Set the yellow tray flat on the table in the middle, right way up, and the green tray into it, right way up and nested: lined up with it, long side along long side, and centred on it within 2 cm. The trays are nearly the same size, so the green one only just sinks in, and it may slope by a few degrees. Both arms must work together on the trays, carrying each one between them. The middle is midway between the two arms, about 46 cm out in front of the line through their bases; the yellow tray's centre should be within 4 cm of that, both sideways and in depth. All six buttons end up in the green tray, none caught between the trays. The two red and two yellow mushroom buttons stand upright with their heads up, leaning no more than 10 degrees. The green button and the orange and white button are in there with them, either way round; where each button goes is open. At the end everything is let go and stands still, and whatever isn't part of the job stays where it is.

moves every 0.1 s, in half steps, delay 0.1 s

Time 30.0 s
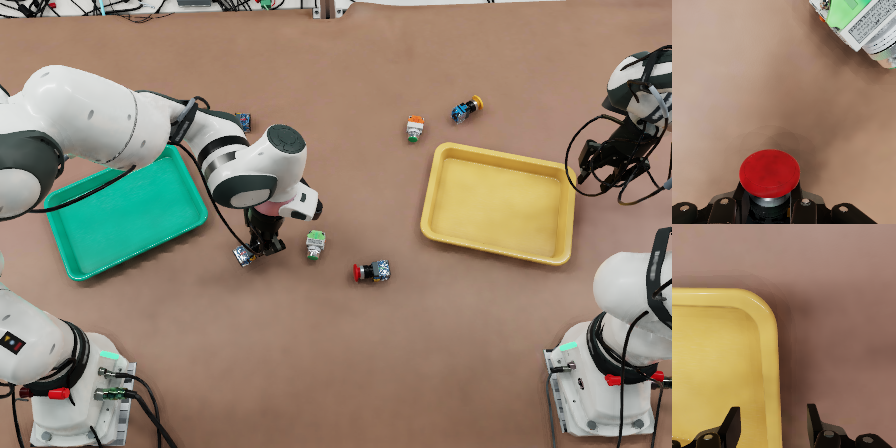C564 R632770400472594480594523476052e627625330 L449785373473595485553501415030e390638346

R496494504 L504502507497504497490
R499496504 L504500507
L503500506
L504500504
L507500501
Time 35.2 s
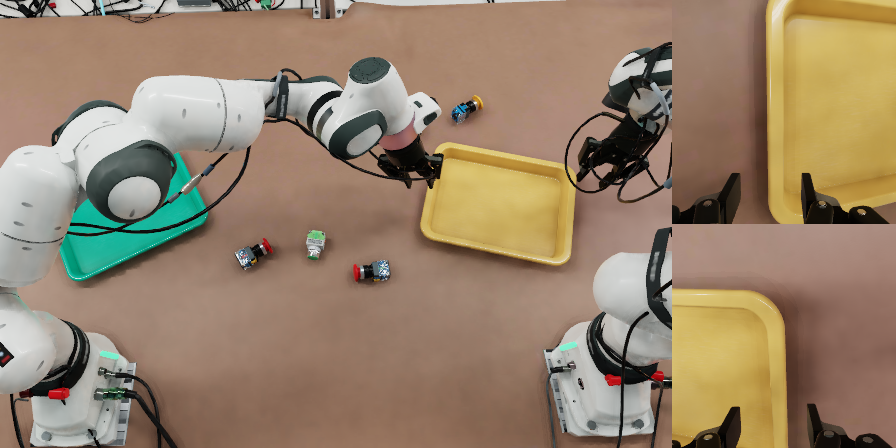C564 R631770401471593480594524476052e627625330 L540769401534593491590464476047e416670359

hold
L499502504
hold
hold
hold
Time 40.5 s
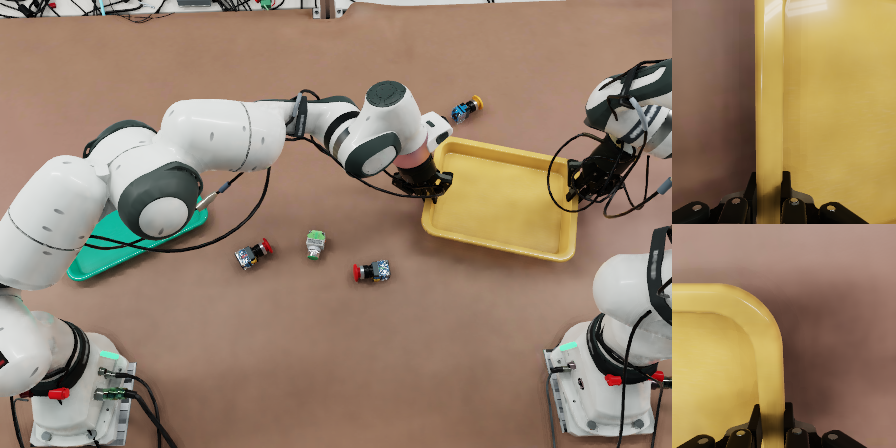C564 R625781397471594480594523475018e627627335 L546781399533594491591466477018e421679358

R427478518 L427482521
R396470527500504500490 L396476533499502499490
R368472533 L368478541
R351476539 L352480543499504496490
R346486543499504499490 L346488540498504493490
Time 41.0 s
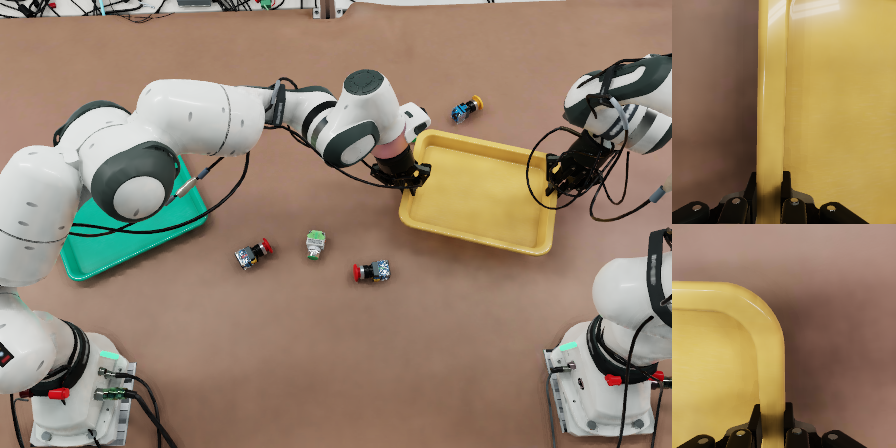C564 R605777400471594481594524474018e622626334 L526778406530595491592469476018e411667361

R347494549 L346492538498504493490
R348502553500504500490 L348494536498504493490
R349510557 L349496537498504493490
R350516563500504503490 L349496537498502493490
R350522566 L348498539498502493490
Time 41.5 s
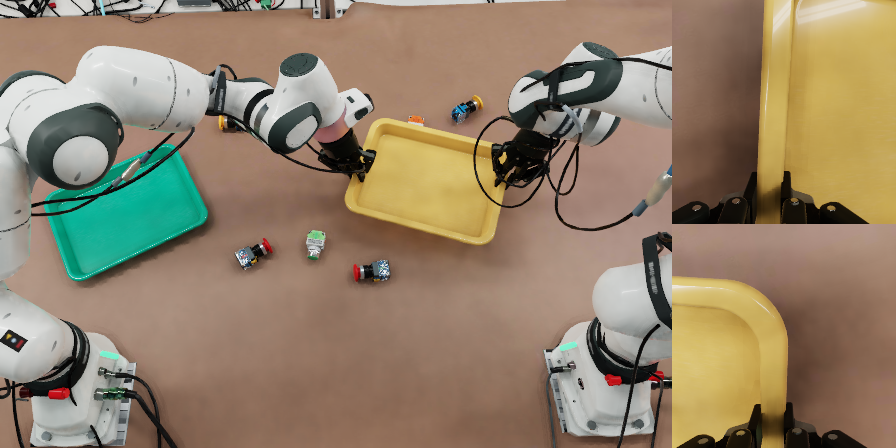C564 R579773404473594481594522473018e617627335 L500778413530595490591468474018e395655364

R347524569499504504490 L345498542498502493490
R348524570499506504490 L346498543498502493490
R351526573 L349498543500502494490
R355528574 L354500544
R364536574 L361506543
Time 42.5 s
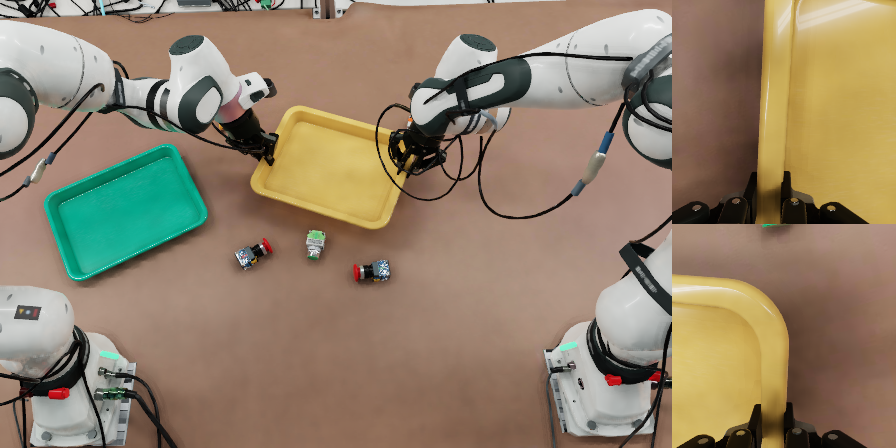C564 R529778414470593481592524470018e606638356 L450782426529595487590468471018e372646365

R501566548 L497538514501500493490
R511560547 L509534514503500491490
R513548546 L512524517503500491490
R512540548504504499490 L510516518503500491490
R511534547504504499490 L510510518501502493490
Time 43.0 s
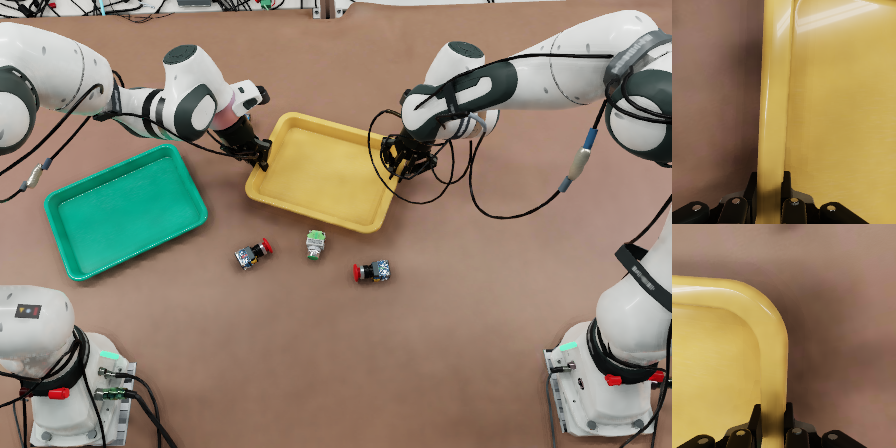C564 R527783414470593480592523470018e604642360 L449787425530595487590468472018e371647367

R509532545504504499490 L507506518501502493490
R509532545504504499516 L507506518501502493515
R509534545504504499516 L507508518501502493515
R509532539503504500533 L507508515500502494532
R506526528500506500525 L509506511500500494524
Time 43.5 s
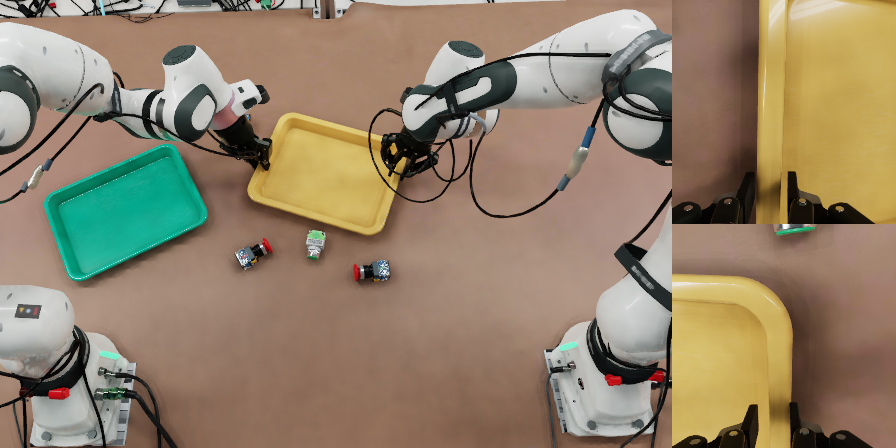C564 R529785418471594482592523470040e604643361 L449787427532594488589466470039e371648367

R503508520500504500521 L504498507499498496521
R506494517500504500511 L499488504499498499509
R514466520500502500505 L489462503
R524442521 L480438503
R531414519 L466408500
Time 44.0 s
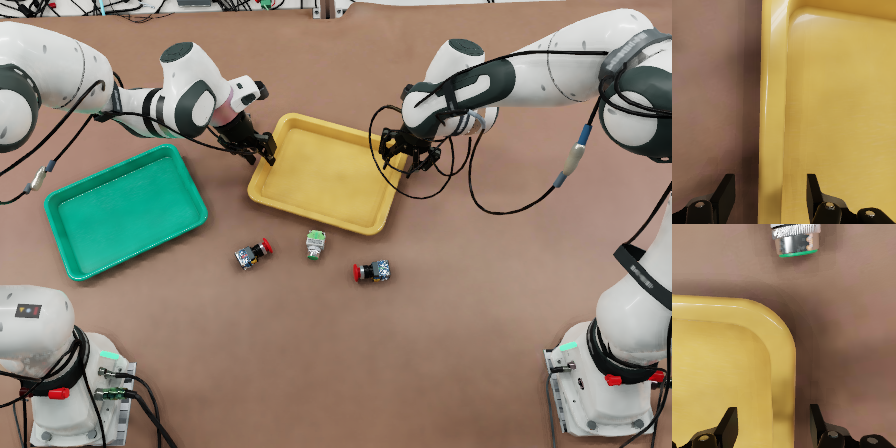C564 R528782421470594483592524470056e604642361 L449784430534593489589464471054e369646366

R533390518 L452386495
R477412495499500501496 L409400470494494506500
R420442473500496503500 L372424445493486507500
R366476451499494504494 L336458419489478509500
R336500439497494506500 L315482401487474510500
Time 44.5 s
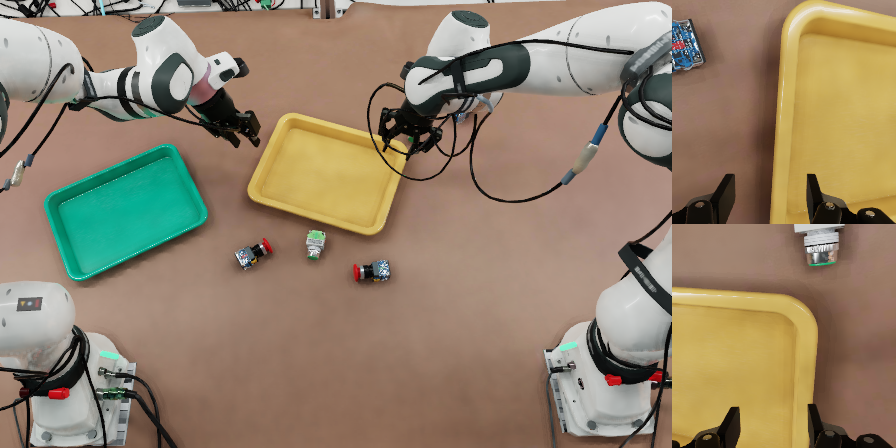C564 R519768418469594483593526474051e603640356 L434771429537592489590462479054e364638355

R325512444497494506500 L310490394486472512495
R324518457499494507500 L312490392487472513495
R326522467499494507500 L317488392487472513494
R326522473499494507500 L320486395487472513500
R324522474497494509494 L320484398487470513500
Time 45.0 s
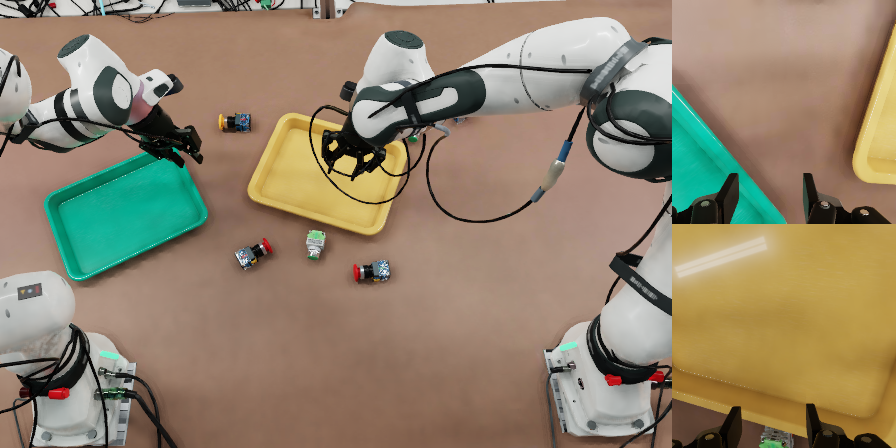C564 R489767406468593481594528480050e592645357 L405772418536593488593463497048e361630342

R321520474499496510494 L322484399486470512500
R321520474500496508492 L325484399487470510500
R323520476499496507500 L327484399486470509500
R326520476499494507500 L332486401487470507500
R329522476497494506500 L335486400487470507500
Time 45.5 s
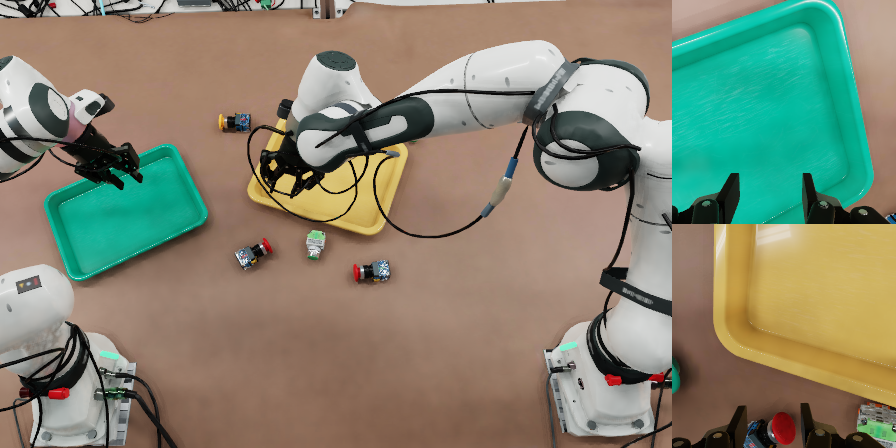C564 R454767394464591480593534487042e576659358 L369771404535593489592467519048e359626329

R358522488 L333488399486470509495
R387522499499498504500 L334488398485472510495
R431522514 L339488399483472509494
R465518525 L344488402485474507500
R489516528 L376488415486478506500
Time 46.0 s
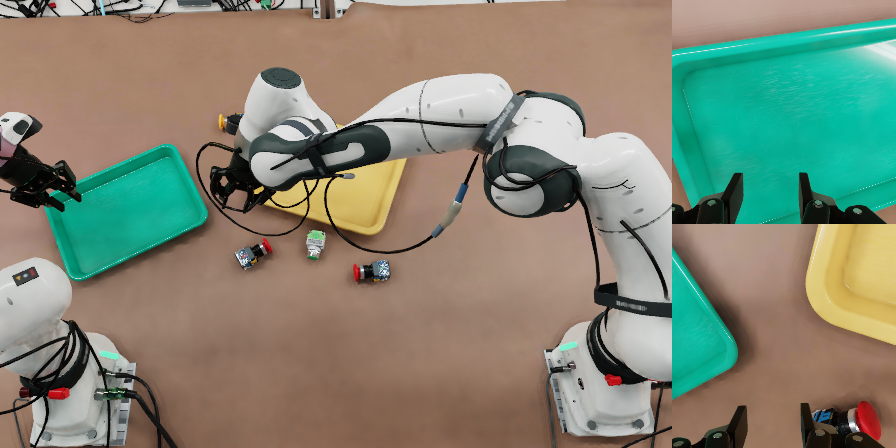C564 R436769390462590479592537491042e566670357 L341771393535593490588471537042e357625324

R500512528497506497500 L404488426487484504500
R503510523497506497500 L447488448490492504500
R502510518 L478486465490498504500
R500512514 L497486475492500503500
R499510510 L501486476492502503500
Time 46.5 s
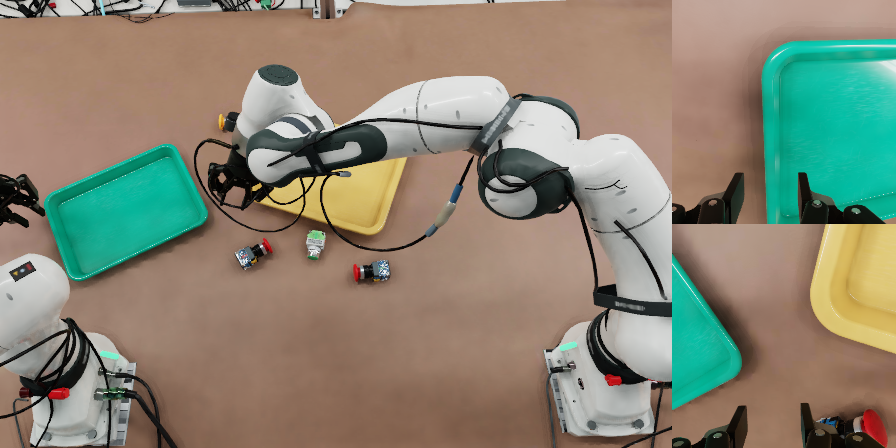C564 R436769392463590479593536489042e565672358 L329771386534593491585473544041e354625322

R500508506 L501488476492502503500
L501488476492502503500
L500488480494498503500
R501494499 L500488486
R501494496 L500492492
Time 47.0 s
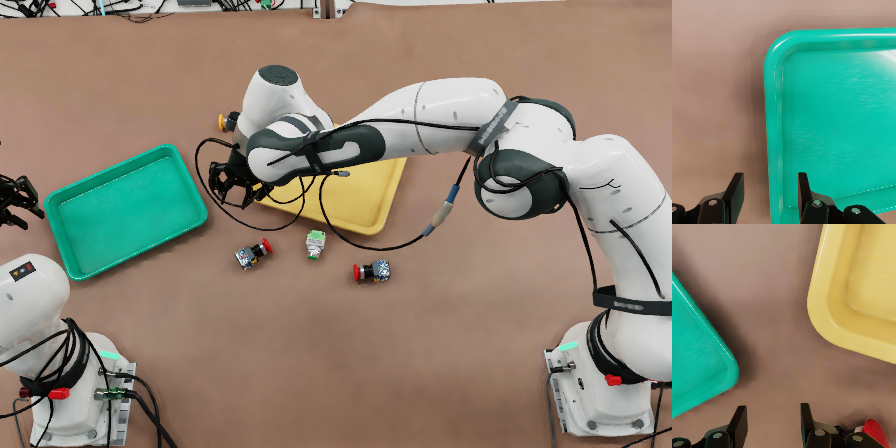C564 R436771394462590479593536487042e564674359 L329770384534593488586475544041e355625321

R501494496 L500496492
R501496496 L501502493
R503498497 L501506493
R504498499 L501506496
R504498499 L500504500
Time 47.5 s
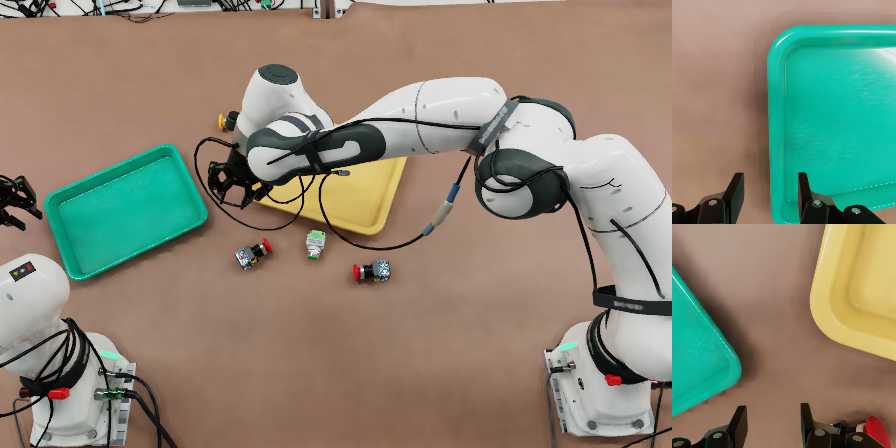C564 R436770393462590478592536487042e564674359 L329769383534593487586475545041e356624320

R504500499 L500502503
R504500499 L499502504
R503500497 L499502504
R503500497 L499502504
R503500497 L499502504
R504500499 L499502504
R504500499
R504500499
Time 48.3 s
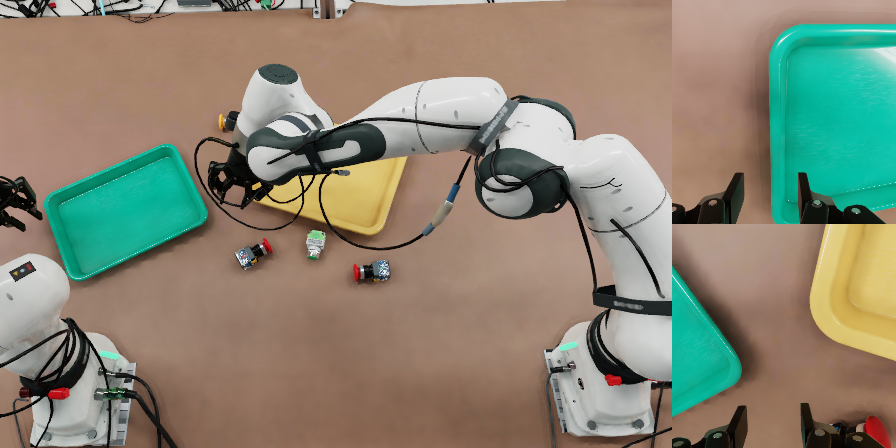C564 R436770393462590478592536487042e564674359 L329769383533594488586476545041e356624320

R504500499
hold
hold
hold
hold
hold
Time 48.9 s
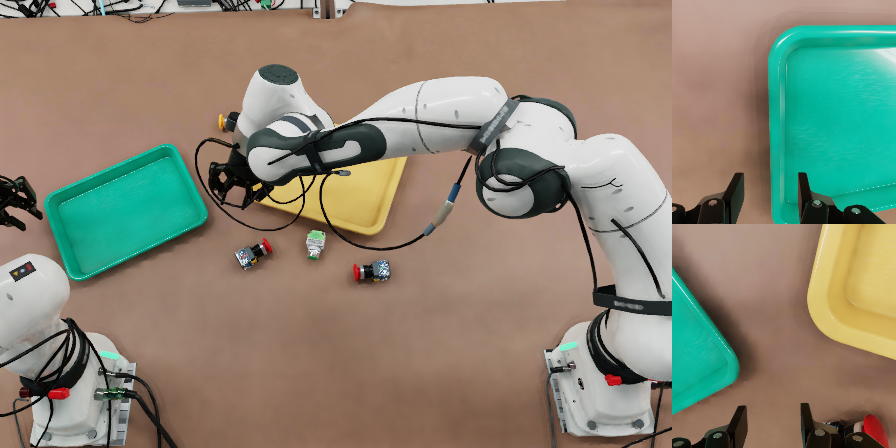C564 R437770393463590478593535488042e565674359 L329769383533594488586476545041e356624320

hold
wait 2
L510536501
L521570501
L530590498
L537598497
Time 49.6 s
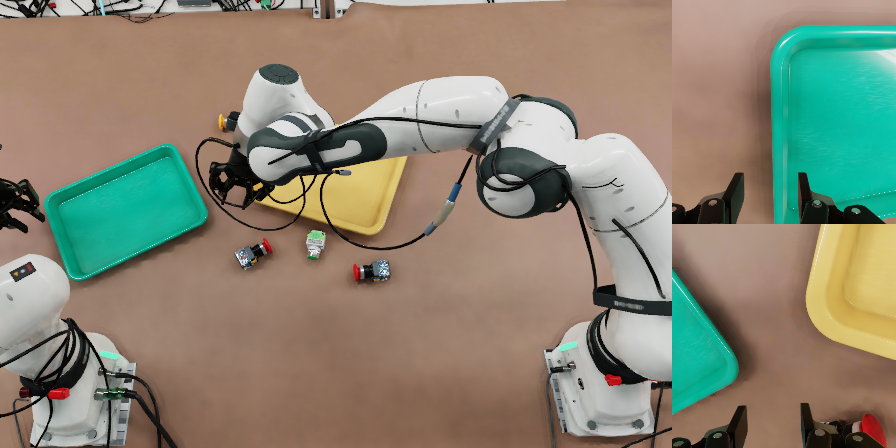C564 R437770393463590478593535488042e565673359 L330777382531594488587477545041e353625324

L534584500
L528568502
L523548505
L521536504
L517524503501498496493
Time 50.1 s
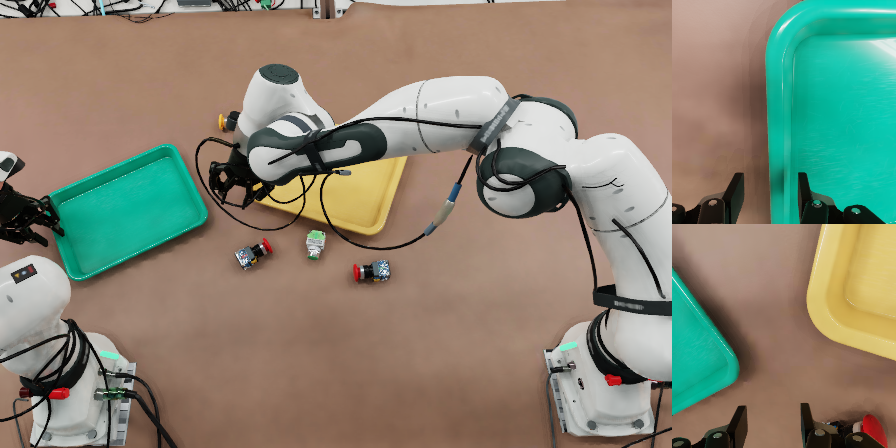C564 R437770393462590479593536487042e565673359 L334788381532594487586477545041e348628332

L516516501501498496493
L514510500503498497494
L513508501
L514506503503500497465
L514506503501500496465
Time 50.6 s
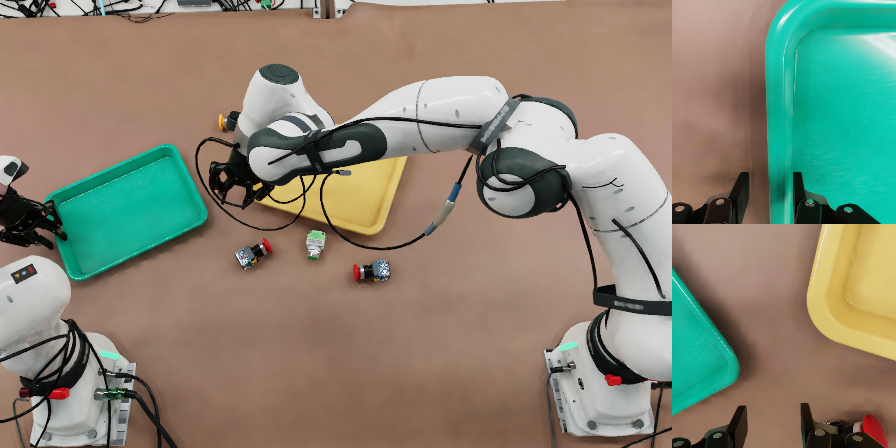C564 R437770393462590479593536487042e565673359 L334789380532594487586477545033e347628333

L513506504501500496467
L504508501501498499484
L501508499500498497486
L501508499500498497486
L501488499496500507486
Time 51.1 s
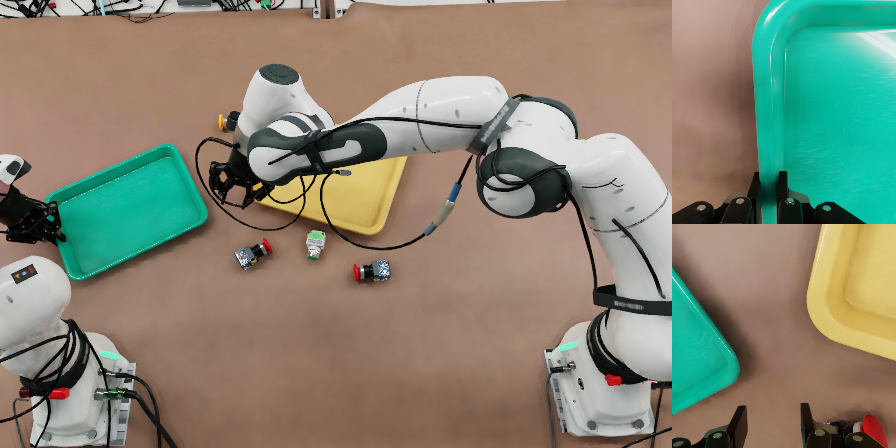C564 R437770393462590479593536487042e565673359 L336789381532594487586476545014e348628333

L501470499492500514490
L500458497490500519490
L500448497490502519490
L501450496493500516490
L501456493495500511490
L504466496494504509490
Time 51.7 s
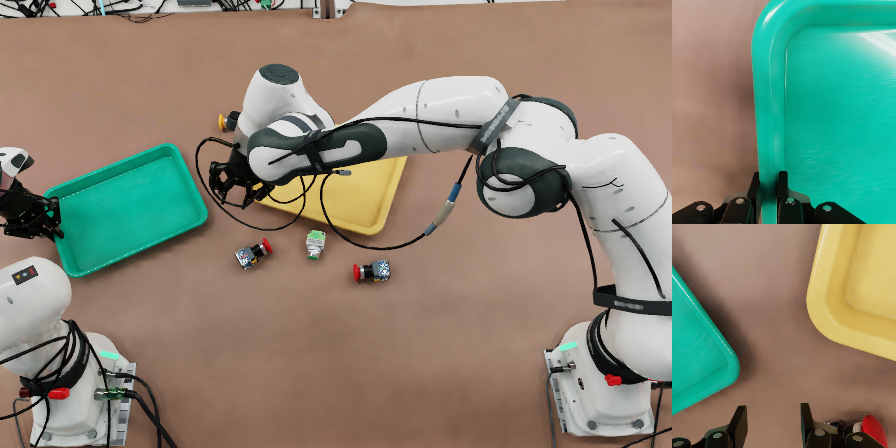C564 R437770393462590479593536487042e565673359 L336784382525595484588485544014e351627330

L507474501496510507490
L514478514496524504490
L522480527496534504490
L534482539494546503490
L543484547496552501490
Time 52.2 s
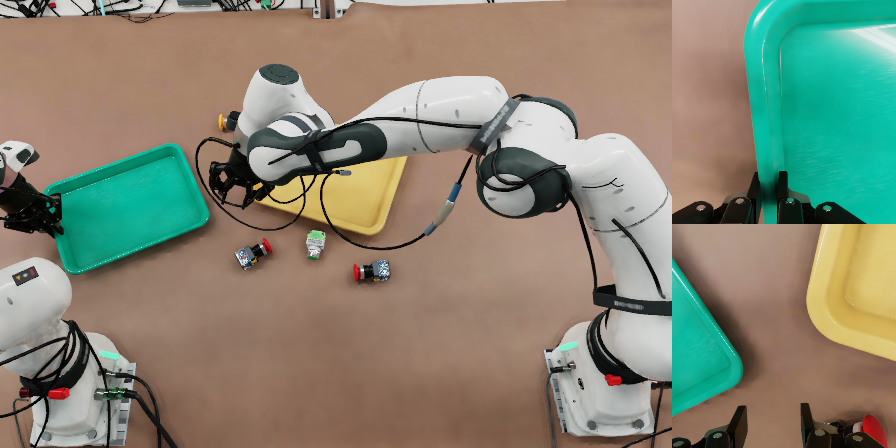C564 R437770393462590479593536487042e565673359 L337783385520596482593487533014e353626329

L550490552494556500490
L552494553493558499490
L550504552493556496490
L550514552493552493490
L542526540493542490490
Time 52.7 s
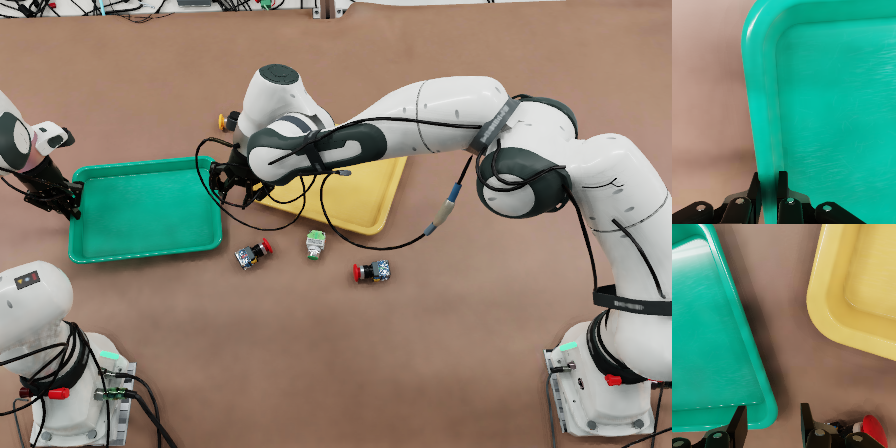C564 R437770393462590479593536488042e565673359 L347782395513597477599487499014e353628335

L534534531490534487490
L520528520490524490490
L510518513491516494490
L504506507494510497490
L501498504494508500490
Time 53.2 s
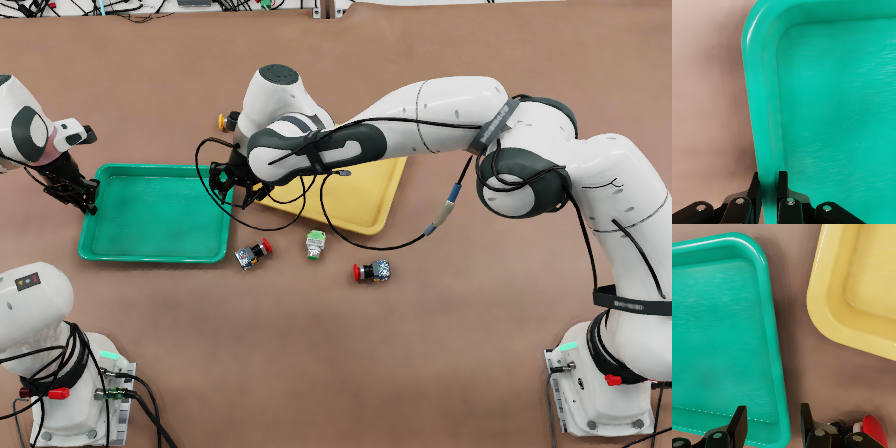C564 R437770393462590479593536488042e565673359 L351787398515595474598482490014e350630341

L499492501496506501490
L499492501496506501490
L499492501496506501490
L500494500
hold
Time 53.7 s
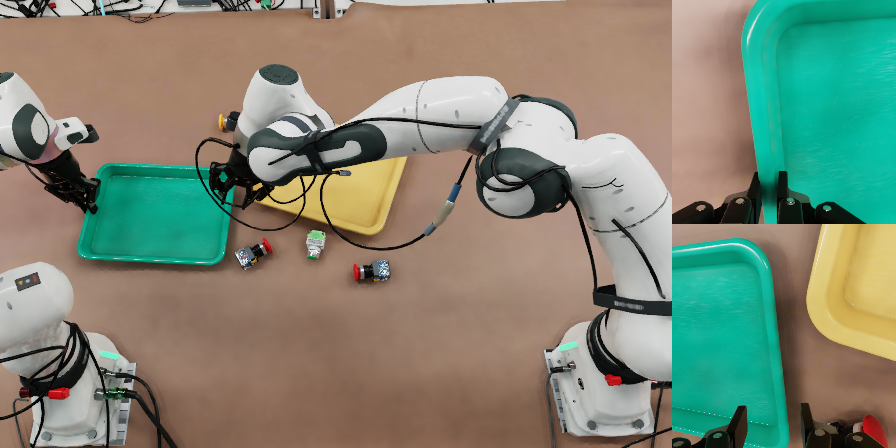C564 R437770393462590479593536488042e565673359 L351786398514595472597482487014e350631342

hold
hold
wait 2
R495500517500492500500
R492500534500486500500
R492502534500486500500
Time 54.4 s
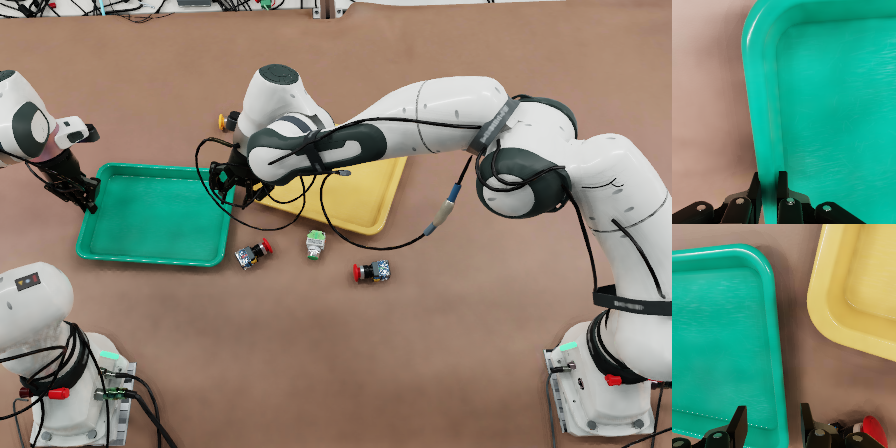C564 R437770394463590478593536489042e564674359 L351786398514595472597482487014e350631342

R492502528500490500500
R495504517500494500500
R496502507
R480532497
R462562488501494499500
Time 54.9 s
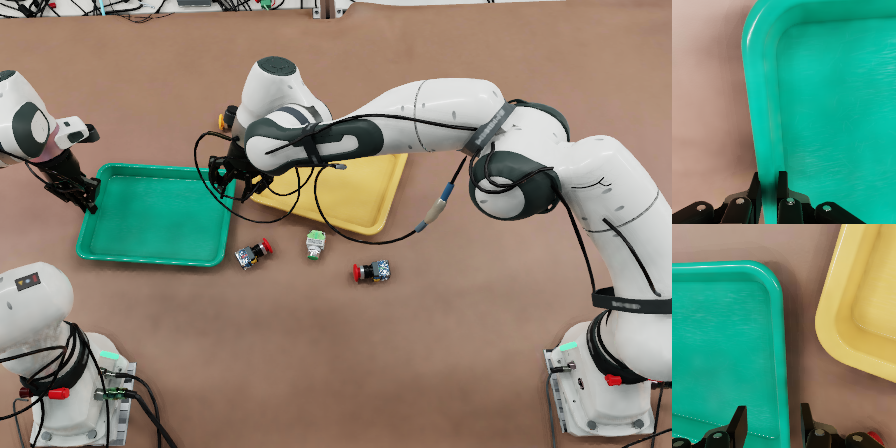C564 R435772396463590476593536491042e562682359 L351786398514595471597482487014e350631342

R455582486
R455594486
R462580493
R470560502
R479536507
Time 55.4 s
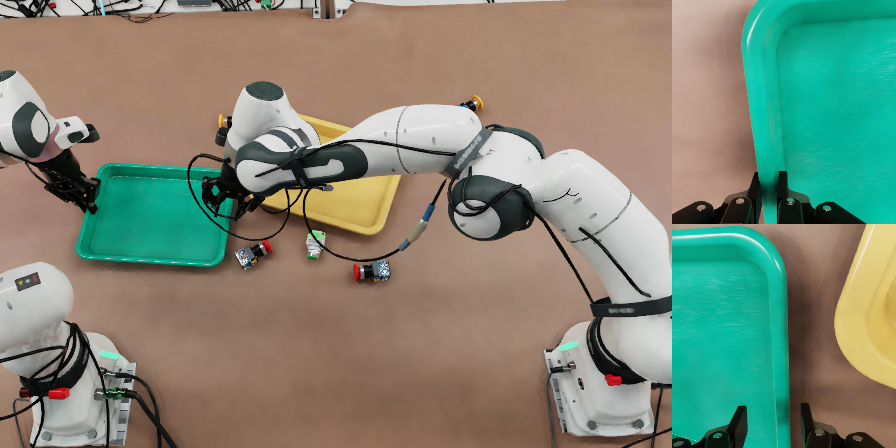C564 R429786392464590476593536493042e557692358 L351786398514595471597482487014e350631342

R489522509
R496510507503500500492
R503506506501500499492
R506502506501500499492
R506500506
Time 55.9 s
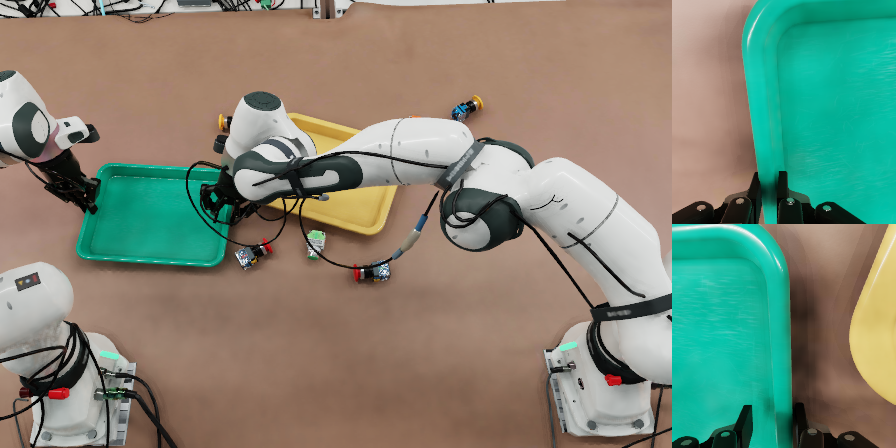C564 R427789392463590476593536493034e556698357 L351786398514595471598482487014e350631342

R506500506
R506500506
R506502506501500499466
R504502504501500499466
R504502504501500499467
R497498503501500501484
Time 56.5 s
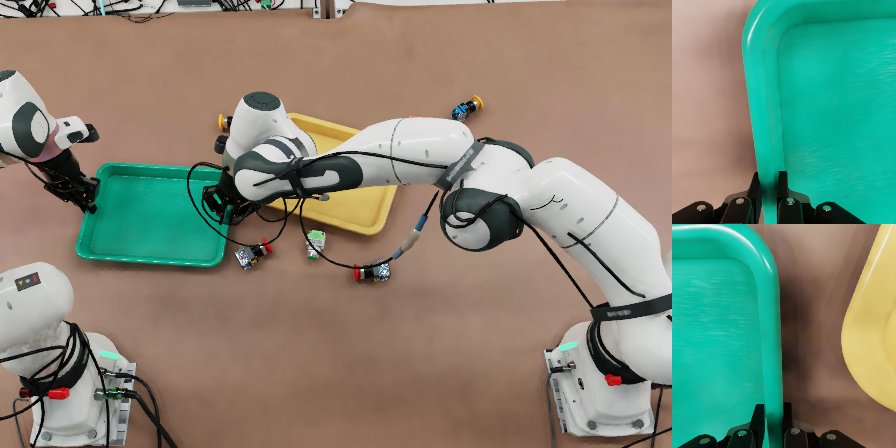C564 R429790392465590476594535493014e556698357 L350786398513595472598482487014e350631342

R496492504503502503487 L504498499
R496490504503502503487 L504496499500500497490
R496474504501502501487 L504488499498498493490
R496456501 L504478499500498489490
R496444501 L506472497500498486490
R499434499 L507466496500498483490
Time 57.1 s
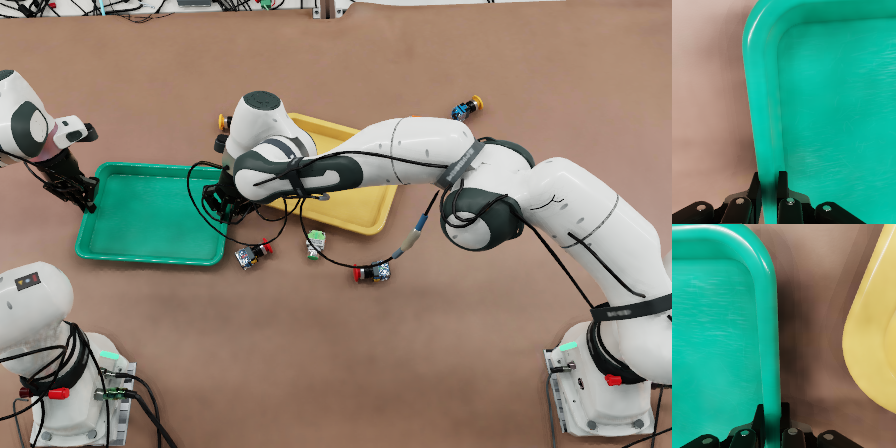C564 R428788393464590477593536494013e556697357 L350785399516595472597480488014e349631342

R500444494 L510468496498498484490
R503458491 L513472493498500490490
R504472490 L514476494498500493490
R505480489 L515478493500500494490
R505482489 L514480494500500494490
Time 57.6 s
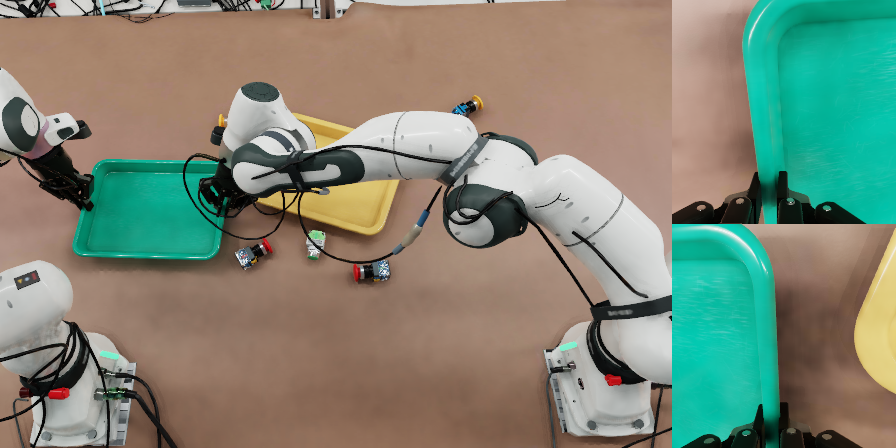C564 R428784394463590478593536495012e556694357 L349784399519594472597477488014e349631341

R504482490 L514480494500500494490
R503486491 L511480494
R501492493 L510484496
R499500496 L507490496
R497506494 L507496496
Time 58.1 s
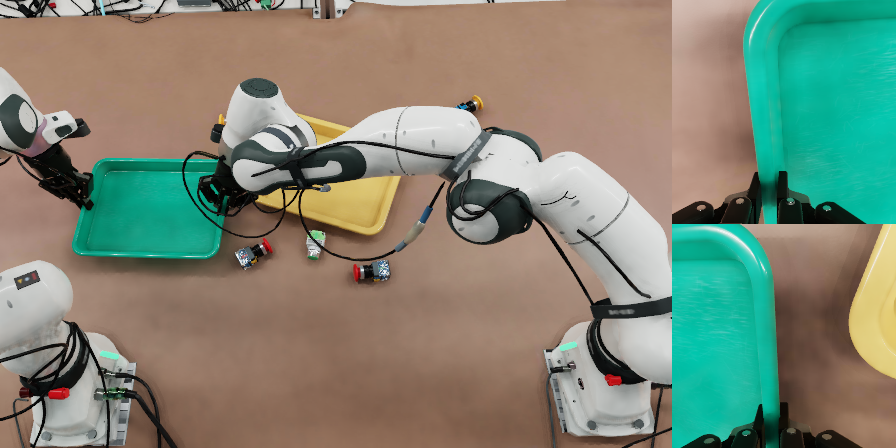C564 R428780393464591477593535493012e557691357 L350782399521594471596475488014e350630340

R496510496 L507498496
R496510496 L504500496
R496510496 L506500497
R496510496 L506500497
R496510496 L506500497
R496510496 L506500497
R496510496 L506500497
R496510496 L506500497
R496510496 L506500497
R496510496 L504500496
R501490499 L506478500
R504472501 L507456501
R537454505500502500490 L540438514500504500490
R568440510500506500490 L571426524500506500490
R606448514500508500490 L611434538500510500490
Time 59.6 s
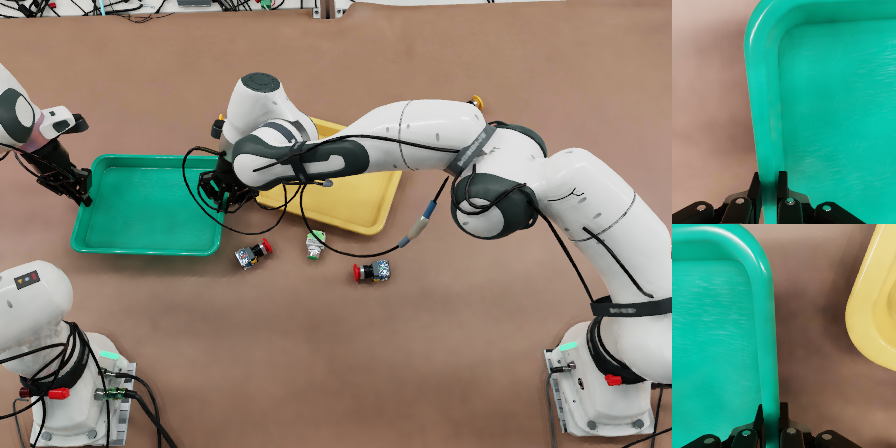C564 R432774394464591478593535492012e562681358 L354774401521594472596475487014e354628336

R633460515500510500490 L638448545499510501490
R650480515500512500490 L655470547497512500490
R654496513500512500490 L662488549497512500490
R652504516500510503490 L661500550496512499490
R649506519500510503490 L656508554494512497490
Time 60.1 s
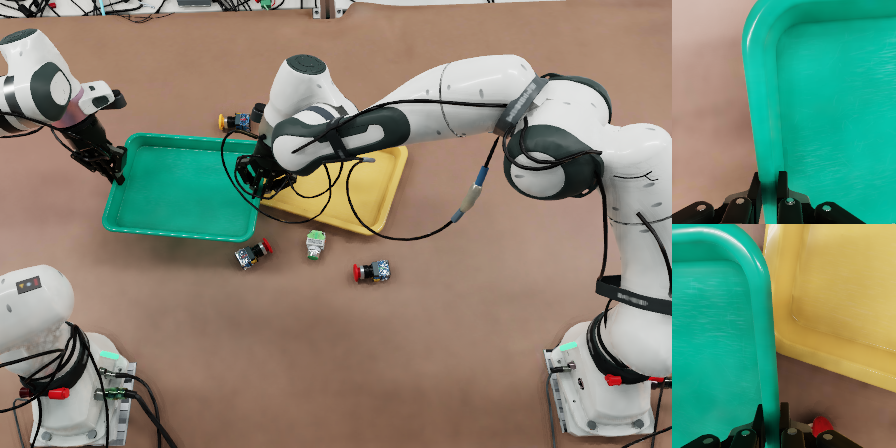C564 R456769397464591480593534486013e576661360 L378767408517594472595477480014e359628336

R645506523501510504490 L655514559494512497490
R642504526501512504490 L652516564494512497490
R640502528501512504490 L649518567493512499490
R636500529501512504490 L648518569494512500490
R635498531501512504490 L648518571496512501490
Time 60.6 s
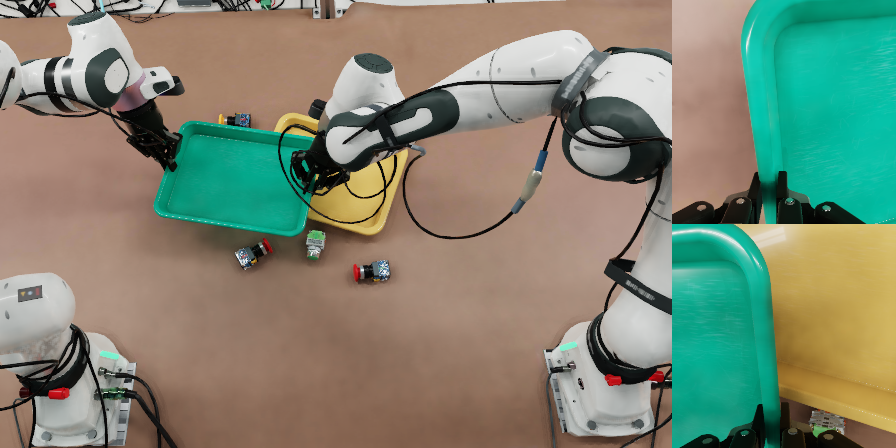C564 R486770400463591482592533479014e592645357 L409767417517594470593475474013e362633347

R635496533501512504490 L647520573496512501490
R631496535503512506490 L645520574496512501490
R628496535504512504490 L641522576497514503490
R622502535504512504490 L634530574497512503490
R615506534504512504490 L630538573497512503490
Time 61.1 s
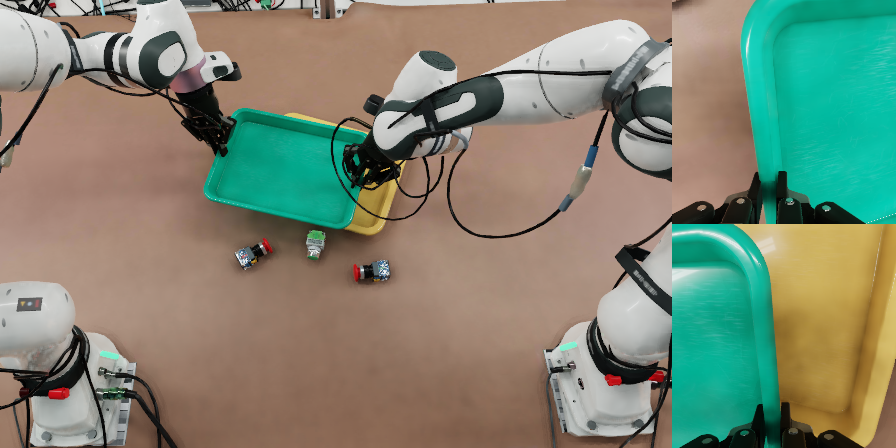C564 R512771404462591485590533472015e603638353 L437766425516593468591474467013e368643361

R597514533503510506490 L610550568499510504490
R580520533503508506490 L591560564499508504490
R546526530503506506490 L556568552500506506490
R519530527503504506490 L526572545500504506490
R495520526504502507490 L502560535500502506490
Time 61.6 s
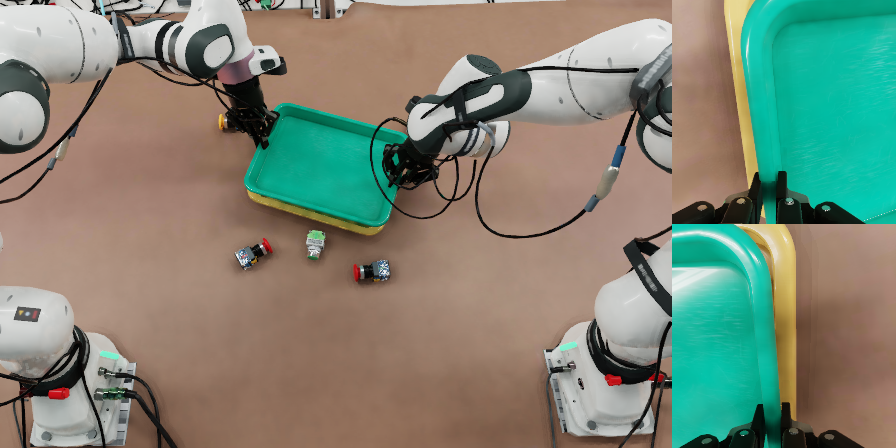C564 R528777405463592486589532468015e607635351 L453772430516593466589471463013e374652371

R481512526504500507490 L488546533502500507490
R475504529504498510490 L481536531503500508490
R474500527504498510490 L478530531504500510490
R474498527503498508490 L479528530504500510490
R476498527503498508490 L479530530504500510490
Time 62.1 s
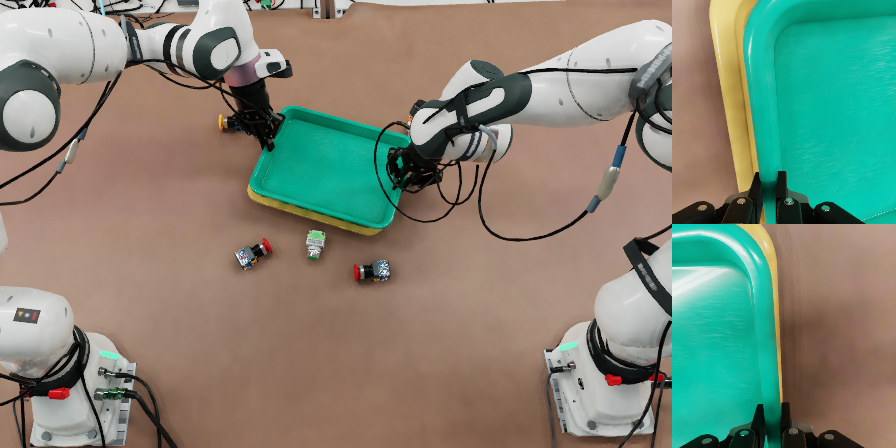C564 R528778405462592487589532468014e607636352 L454774431516592465589471464013e376655373

R476500524502498507490 L482530527503500508490
R480500520500498506490 L485528521503500506490
R486500514 L489520514
R492498509 L496510507
R497496503
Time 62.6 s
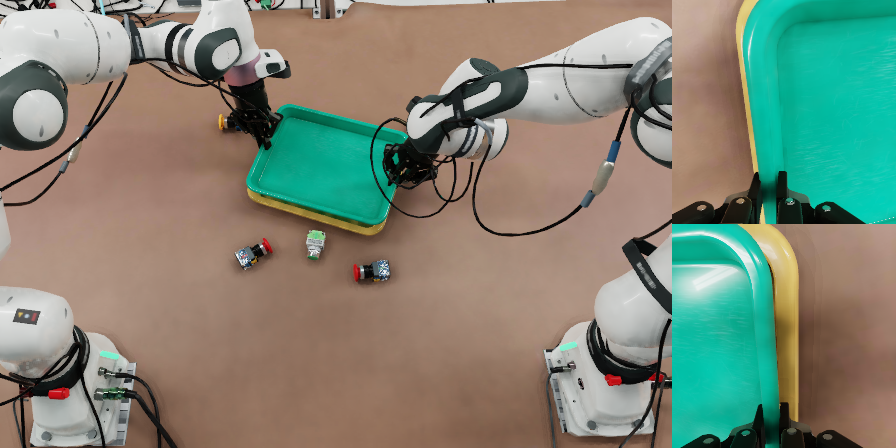C564 R525778408459591488588535469013e607637354 L451778434512593466589475463013e376658375

R499494499 L503496497
R499494496 L504494496
R500494494 L504494496
R500494494 L504494496
R500494494 L506494494
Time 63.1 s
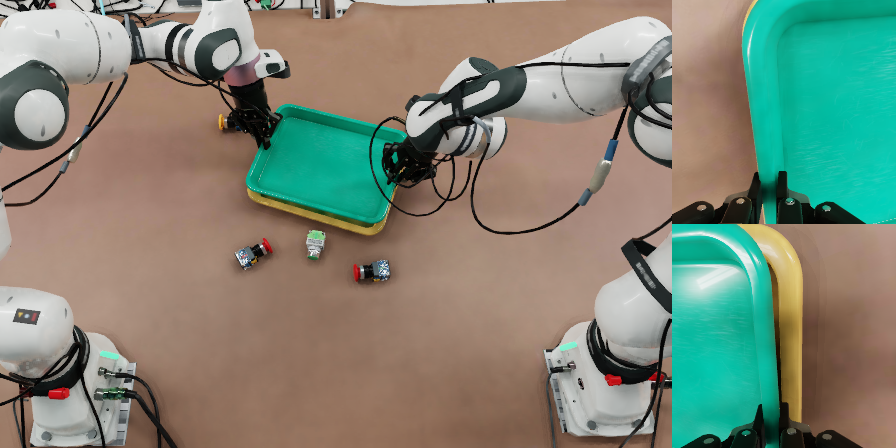C564 R525778409459591488588535469012e607637355 L451778435512593466589475463014e376658375

R500494494 L506494494
R500494494 L504494496
R500494494 L504494496
R499494496 L504494496
R499496496 L504496496
R499498496 L504498496
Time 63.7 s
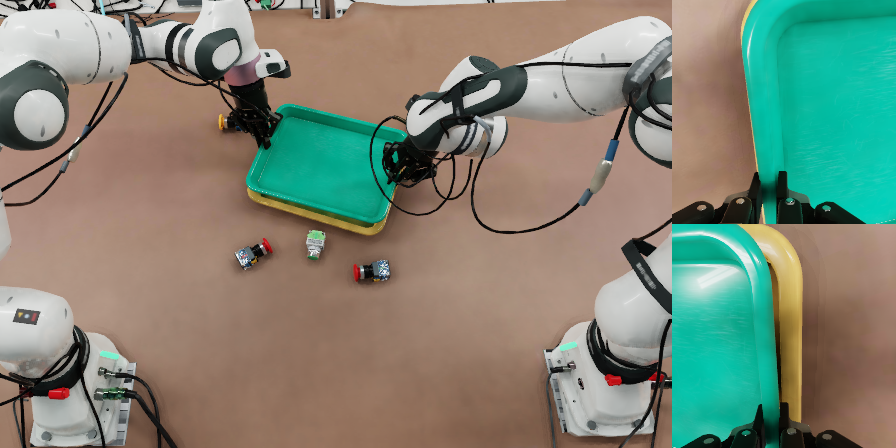C564 R525777408459590487588535469012e607637354 L451778435512593467589475463014e376658375

L504500496
L506500497
L504502499
L504500499
L504500499
L504500499
L504500499
L504500499
R500510500 L504508499
R497520500 L501514499500500500490
R499528499 L501522499
R499536499 L501528499
R500534500 L503528500
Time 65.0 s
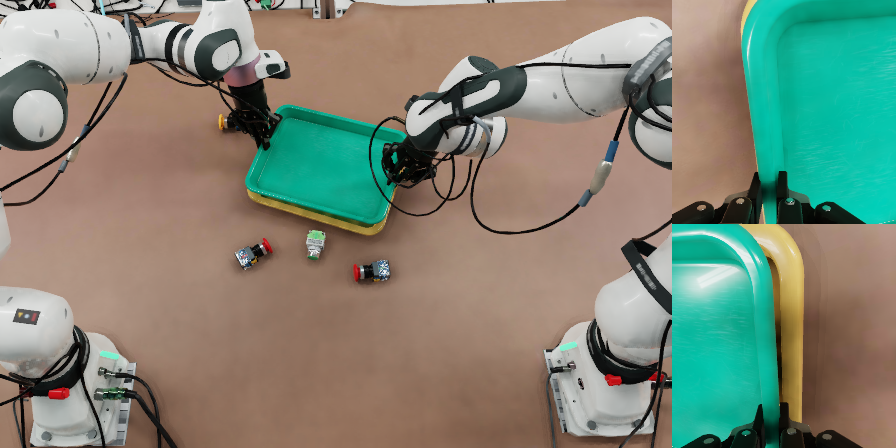C564 R524778407460590487589535469012e607637354 L450778434511593466590476463014e376658375

R500532503 L504524504
R500528506 L506520506
R502526507 L506516508
R502526507501502501518 L506518508501502499516
R502526507501502501518 L506518506499502499516
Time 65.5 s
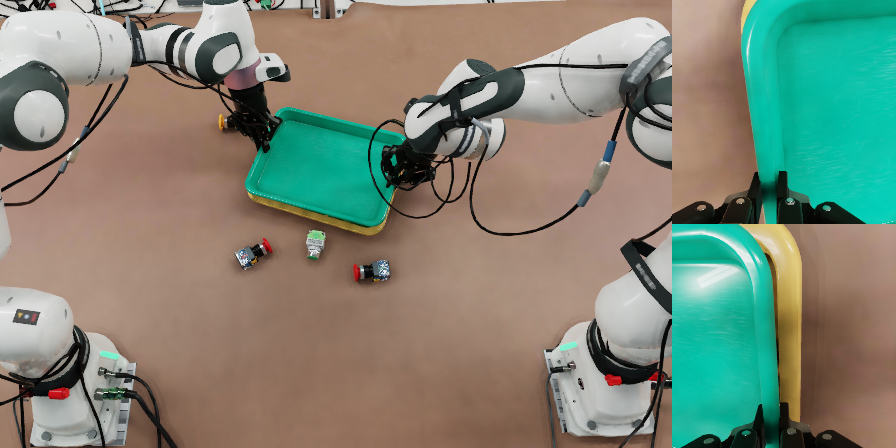C564 R524780407460591487588535469017e606638355 L450780433511594467590476462018e377658375

R503520506501500501535 L506514506499500499533
R503512503500500500526 L502508507499500499524
R506494503500498500521 L492494517499498499521
R511482503500498500513 L485484524499498499509
R523458505500498500505 L481460531
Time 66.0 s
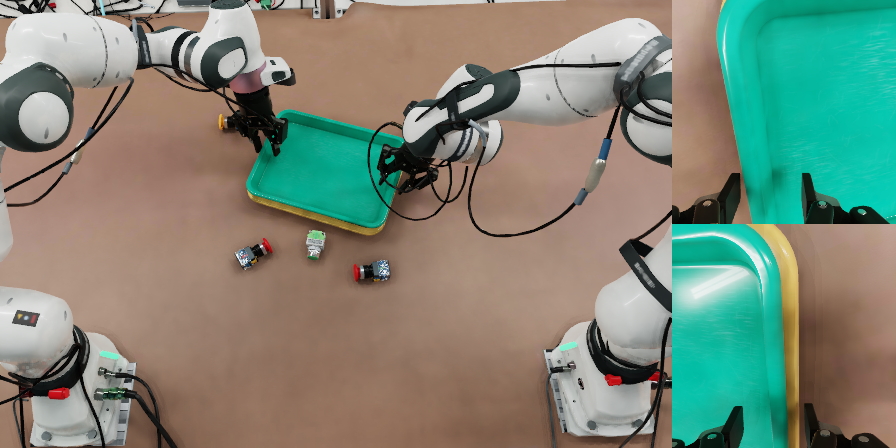C564 R524782408459590488588536468051e606639356 L453780433511594467589476462051e378658375

R535438507 L475438534
R551412508 L474412530
R565390510 L472390526497498500500
R571410553504496484506 L498412467504494504505
R576438591509496470506 L523444408509490508505
